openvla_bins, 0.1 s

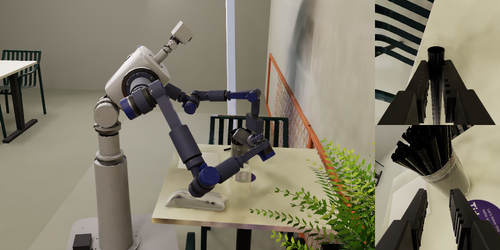R 274 87 1877, -3 12 99, 82 57 -5, 18. L 377 92 2290, 0 94 35, 27 33 -90, 9. Base. Camera 912, 0 -94 -34

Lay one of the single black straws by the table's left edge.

126 119 136 131 132 110 53 128 128 128 128 128 128 19 128 128 128
